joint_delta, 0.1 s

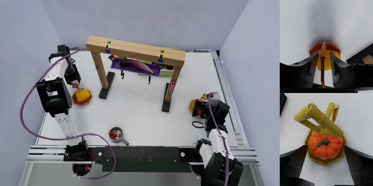R joints -21 48 10 5 -19 -10, 256 -354 51, 86 1 -50, 0 -100 -3, 92. L joints 13 116 98 -58 -4 -13, 404 404 85, 23 12 -97, 45 -89 0, 30. Camera -172 21 944, 51 -1 -86, 0 -100 1

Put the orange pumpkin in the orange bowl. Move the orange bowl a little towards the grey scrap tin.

R513510491540518507499 L500501482512496493501
